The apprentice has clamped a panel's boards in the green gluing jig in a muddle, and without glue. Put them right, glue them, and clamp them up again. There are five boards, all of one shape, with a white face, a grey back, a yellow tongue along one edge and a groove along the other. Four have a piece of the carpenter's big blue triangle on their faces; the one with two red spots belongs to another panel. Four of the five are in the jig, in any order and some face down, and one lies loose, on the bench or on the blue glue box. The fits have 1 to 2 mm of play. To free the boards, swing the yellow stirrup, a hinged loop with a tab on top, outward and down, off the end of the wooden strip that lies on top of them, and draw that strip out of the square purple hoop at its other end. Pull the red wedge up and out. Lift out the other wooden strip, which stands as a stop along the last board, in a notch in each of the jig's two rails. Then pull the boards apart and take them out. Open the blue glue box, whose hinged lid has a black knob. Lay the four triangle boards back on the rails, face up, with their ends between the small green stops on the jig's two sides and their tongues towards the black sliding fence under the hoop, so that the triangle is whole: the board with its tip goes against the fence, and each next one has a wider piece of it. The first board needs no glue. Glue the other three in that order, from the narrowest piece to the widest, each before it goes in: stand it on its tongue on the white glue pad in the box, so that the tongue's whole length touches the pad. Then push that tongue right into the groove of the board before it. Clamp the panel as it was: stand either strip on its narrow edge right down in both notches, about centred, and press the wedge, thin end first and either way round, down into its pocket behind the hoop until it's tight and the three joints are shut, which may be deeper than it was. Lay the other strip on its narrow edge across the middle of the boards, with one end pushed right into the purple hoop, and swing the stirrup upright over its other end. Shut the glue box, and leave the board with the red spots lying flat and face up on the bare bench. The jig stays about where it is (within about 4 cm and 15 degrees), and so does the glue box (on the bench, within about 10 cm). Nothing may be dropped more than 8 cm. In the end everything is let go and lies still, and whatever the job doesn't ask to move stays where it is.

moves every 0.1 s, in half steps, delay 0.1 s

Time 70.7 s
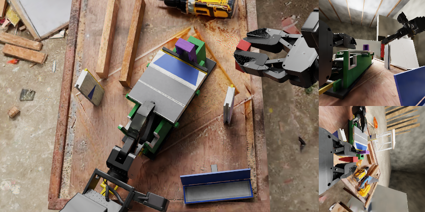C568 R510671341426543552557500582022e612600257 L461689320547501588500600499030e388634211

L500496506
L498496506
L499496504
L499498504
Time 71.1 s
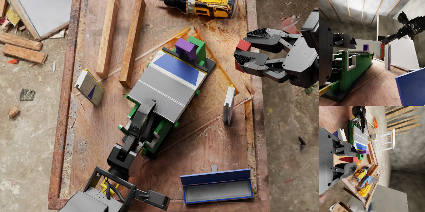C568 R510671341426543552557500582022e612600257 L461688320547501589500600499030e389634211

hold
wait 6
L500498500502500501470
L500498500502500501470
L500500500500500500479
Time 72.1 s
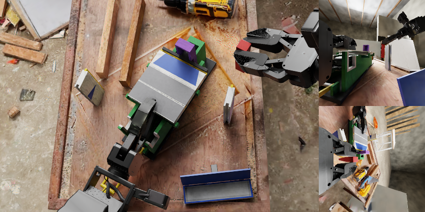C568 R510671341426543552557500582022e612600257 L461688321546500589500600500015e389634211

L500500500500500500486
L500500500500500500486
L500500500500500500486
L493500490
L485500479
L487454482
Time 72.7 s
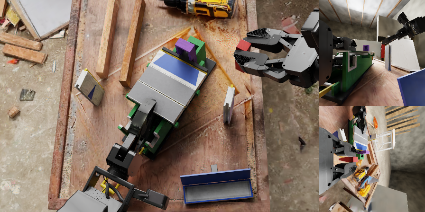C568 R510671341426543552557500582022e612600257 L460688319547500589501600500015e386633210

L490408491498500499490
L480406496492500483490
L465434498485498473490
L463464498482498470490
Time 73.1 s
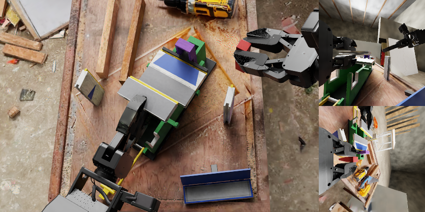C568 R510671341426543552557500582022e612600257 L456674317546502589511599493015e380626206

L470474498482498468490
L470486496480498467490
L470490496480498467490
L469496493480496467490
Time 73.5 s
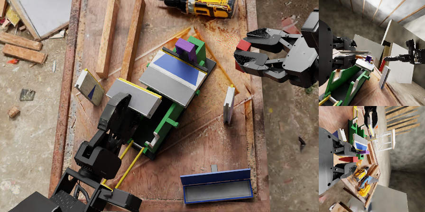C568 R510671341426543552557500582022e612600257 L451670317546503589534592479015e375622203

L466500494480496467490
L467504493478496467490
L464506494480496469490
L467506493480496469490
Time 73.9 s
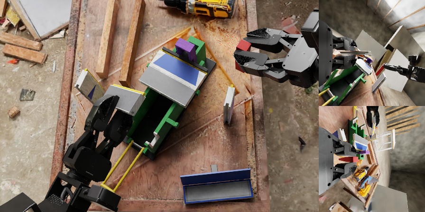C568 R510671341426543552557500582022e612600257 L444669316545505589556577468015e373619201

L467508493480496467490
L467508493480496467490
L467510493478496469490
L467508493480496467490
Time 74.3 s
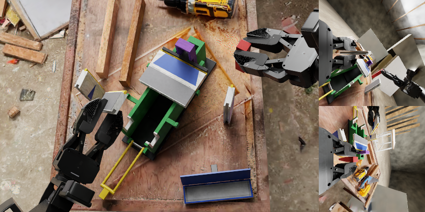C568 R510671341426543552557500582022e612600257 L438670315544508590573555460015e373618199

L467506493480496467490e501502482
L467510491480494467490e502502480
L467508491480494467490
L481508493487498482490
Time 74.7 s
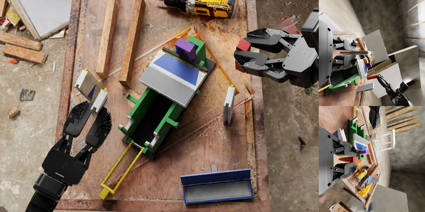C568 R510671341426543552557500582022e612600257 L433671314543510590585530456015e372618196

L481506495490496485490
L483504495489496480490
L481506495489496480490
L487504494493498490490
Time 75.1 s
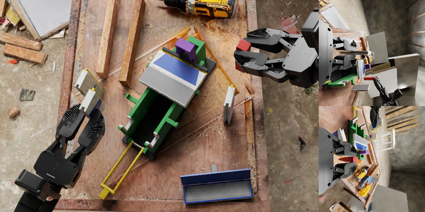C568 R510671341426543552557500582022e612600257 L429672313542511590589516457015e372617195

L489504495492500491490
L489504495493498488490
L489502495492498485490
L489506495491498487490
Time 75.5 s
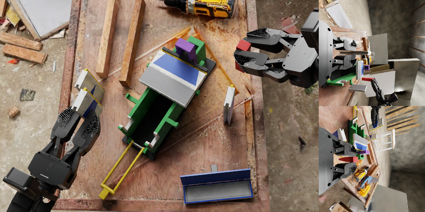C568 R510671341426543552557500582022e612600257 L427672313542512590590506457015e372616194

L489504495493498490490
L495502495496500493490
L499500496
hold
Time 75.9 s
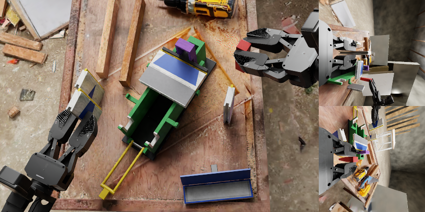C568 R510671341426543552557500582022e612600257 L425672313542512590591500458015e371616194

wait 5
L475504516500498500490
L450508529500496500490
L434508541501494502490
L461502526
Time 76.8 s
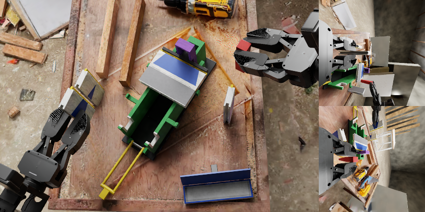C568 R510671341426543552557500582022e612600257 L417675316540513591591500459015e372617195

L465504534500494500490
L462510545501494498490
L449512556500492500490
L463516562500492500490
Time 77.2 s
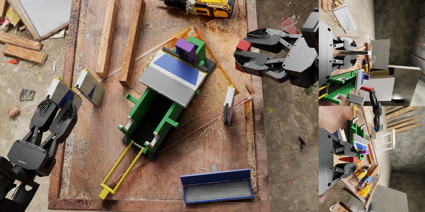C568 R510671341426543552557500582022e612600257 L409677324536513592593499463015e374620200

L480518571502492501490
L491520574502494501490
L493510546
L498514545
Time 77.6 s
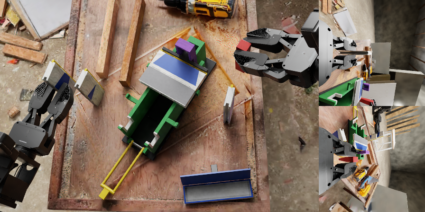C568 R510671341426543552557500582022e612600257 L406680335533513594594500467015e379626207

L501528556e546538544
L505530564e554540553
L499516541
L501520527
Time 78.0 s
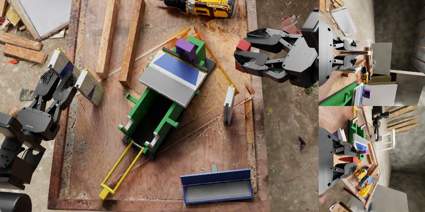C568 R510671341426543552557500582022e612600257 L406685345533513594594500467015e388632216

L504526522
L509528521
L505520518
L504514516
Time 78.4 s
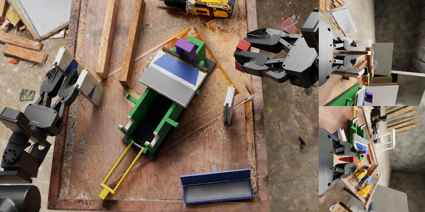C568 R510671341426543552557500582022e612600257 L407691349533513594594500467015e394635221

L504512514
L505510512
L504508509
L504508509
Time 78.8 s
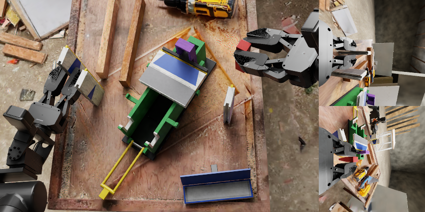C568 R510671341426543552557500582022e612600257 L407693350532513594595500467015e398637225

L503508511
L504508509
L503506505
L502506501
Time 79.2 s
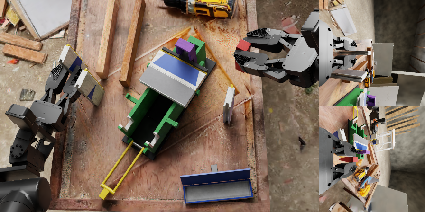C568 R510671341426543552557500582022e612600257 L408694352532512594595500467015e401637228

L502506501
L502506501
L502506501
L502506501
L502506499
L502506499
L502506499
L502506499
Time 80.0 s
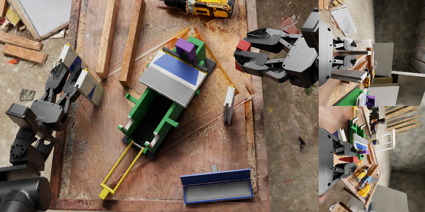C568 R510671341426543552557500582022e612600257 L408694352532512594595500467015e402637228

L502506499
L502506499
L502506499
L501506498498500499516
L501506496498500499516
L503504497498500499514
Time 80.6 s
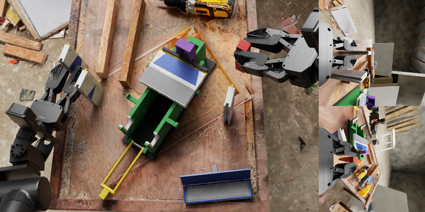C568 R510671341426543552557500582022e612600257 L408695352532513594595500468024e402637228

L502500499500500500507
hold
hold
hold
